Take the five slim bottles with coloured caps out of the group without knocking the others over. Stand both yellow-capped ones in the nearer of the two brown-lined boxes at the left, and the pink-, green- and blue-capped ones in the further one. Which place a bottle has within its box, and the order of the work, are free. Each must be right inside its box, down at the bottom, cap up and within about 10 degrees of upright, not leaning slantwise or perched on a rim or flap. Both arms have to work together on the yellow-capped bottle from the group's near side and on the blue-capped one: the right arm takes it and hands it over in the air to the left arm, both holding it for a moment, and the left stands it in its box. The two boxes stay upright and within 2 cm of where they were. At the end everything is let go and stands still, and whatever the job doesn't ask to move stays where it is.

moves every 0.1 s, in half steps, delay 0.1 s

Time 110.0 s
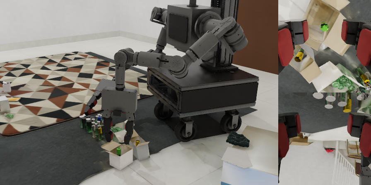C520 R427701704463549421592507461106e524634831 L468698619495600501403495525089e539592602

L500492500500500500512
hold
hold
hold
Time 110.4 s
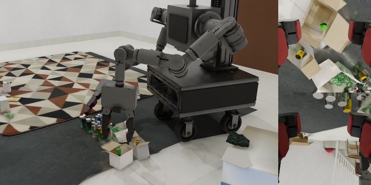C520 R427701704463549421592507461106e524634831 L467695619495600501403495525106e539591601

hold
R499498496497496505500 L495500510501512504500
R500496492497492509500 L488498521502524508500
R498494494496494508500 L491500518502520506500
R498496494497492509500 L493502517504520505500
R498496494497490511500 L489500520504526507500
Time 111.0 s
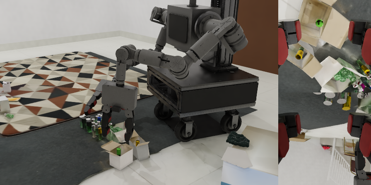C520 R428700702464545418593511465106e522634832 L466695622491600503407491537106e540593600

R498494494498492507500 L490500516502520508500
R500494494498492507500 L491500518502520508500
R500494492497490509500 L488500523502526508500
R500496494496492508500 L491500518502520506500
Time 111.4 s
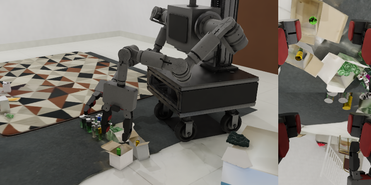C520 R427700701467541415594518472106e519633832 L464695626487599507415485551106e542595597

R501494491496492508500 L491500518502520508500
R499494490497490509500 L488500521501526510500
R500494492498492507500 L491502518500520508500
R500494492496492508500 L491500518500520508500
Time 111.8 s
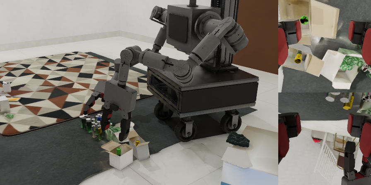C520 R427699700469538413594524477106e517633829 L461695630482598510426480564106e544597595

R500494492497490509500 L488500521501526510500
R500494492498492507500 L490500516500520508500e509518503
R501496496 L491500518500520508500e512520505
L489502520499526511500
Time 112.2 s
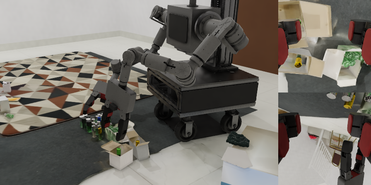C520 R427699699472535410594528482106e514632826 L459695633478597513438476575106e546599594

L491502518500520508500
L493502517500518508500
L488500523499524511500
L491500518499520509500
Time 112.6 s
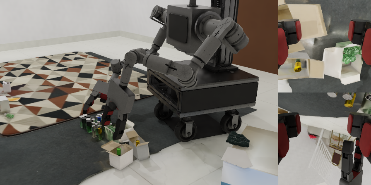C520 R427698698472535410594528482106e514632826 L457695638474595517453472583106e548601593

L491500518499520511500
L488500523498524513500
L490500516499518509500e510516505
L490500516499520509500e509518508
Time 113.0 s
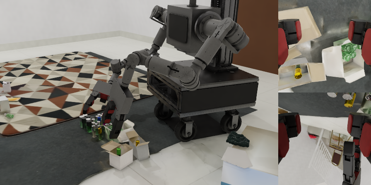C520 R427698698472535410594528482106e514632826 L455695642469593521469470590106e550603592

L488500523498524513500
L491500519499518511500
L491500518497518511500
L489502520496524514500
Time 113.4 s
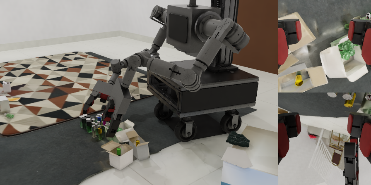C520 R427698698472535410594528482106e514632826 L453694646465591524484469594106e552606592

L493502517497520509500
L491500518497518509500
L488500523496522514500e513518507
L489498518497518511500e513520509
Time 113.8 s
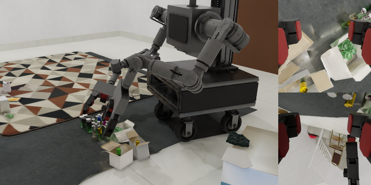C520 R427698698472535410594528482106e514632826 L451695649462588527502471596106e554607591

L493502517497518511500
L488500523496524516500
L489500520495518512500
L491502518495516512500
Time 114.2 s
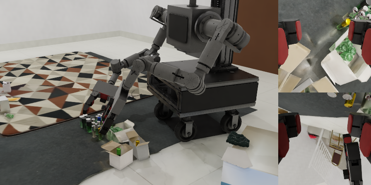C520 R427698698472535410594528482106e514632826 L448694653458585531518475595106e557610592

L488500523494522514500
L491500519495518512500e509516510
L491500518495518512500e514520510
L488502521495522516500
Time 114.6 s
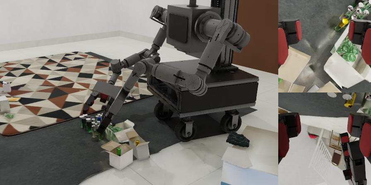C520 R427698698472535410594528482106e514632826 L446695656455583533533481593106e558612592

L491500518496516514500
L491498518495514512500
L489500518494518514500
L491500518493518513500
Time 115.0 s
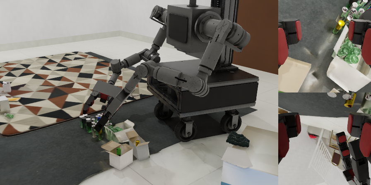C520 R427698698472535410594528482106e514632826 L444694661451579537546488588106e561614593

L492500515495514512500e510516512
L490500516495514512500e513520515
L492502515495514510500
L494498514495512510500
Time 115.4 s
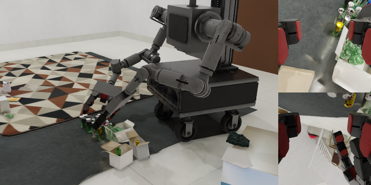C520 R427698698472535410594528482106e514632826 L443695663448576539556496583106e562617594

L493500511497510509500
L493500511497510509500
L495500510496508508500e509512510
L497500509496508508500e508514512
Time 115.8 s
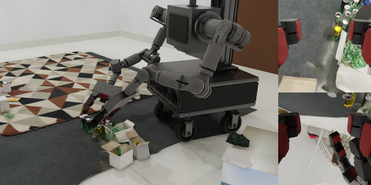C520 R427698698472535410594528482106e514632826 L441695666446574541562503578106e563617594

L497502509498508507500
L496502508497506505500
L497500505497504505500
L497498505497504505500
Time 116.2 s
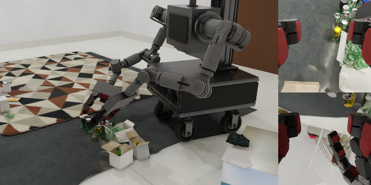C520 R427698698472535410594528482106e514632826 L440695667445572542566507575106e564619595

L498500507499504504500
L497500505499504503500
L497500505497504503500
L499502504497504503500e506510513
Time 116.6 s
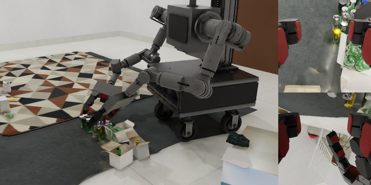C520 R427698698472535410594528482106e514632826 L439695669444571542568510573106e565619595

L497500503499504504500e508510512
L498500507499504504500
L499500504
L499500504499504503500
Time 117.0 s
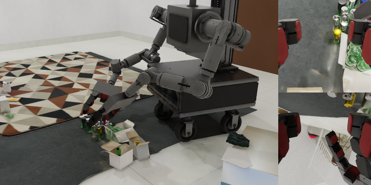C520 R427698698472535410594528482106e514632826 L439695669443570543569513571106e565620596

L497500505499506504500
L497500505499504504500
L497500505497504503500
L497500503
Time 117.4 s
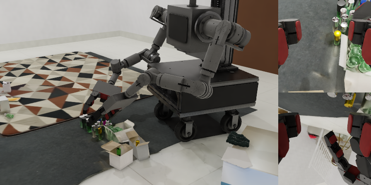C520 R427698698472535410594528482106e514632826 L438695670443569544571515569106e566621596

Le504506507
Le506508506
hold
hold
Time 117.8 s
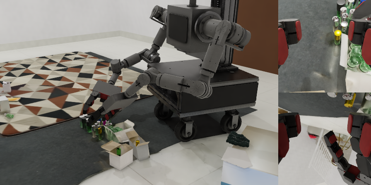C520 R427698698472535410594528482106e514632826 L438695670443570544572516568106e565621597

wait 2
R499502498 L489500499
R499504496 L478502496
R500506494 L472500496
R498504492 L469500495
